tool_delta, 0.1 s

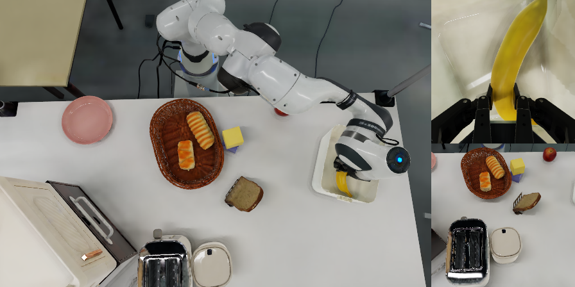R 468 1104 130, 0 100 3, 88 1 -48, 32. Camera 1150, 0 98 21, 100 0 0

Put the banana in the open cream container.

R496502522498496501468
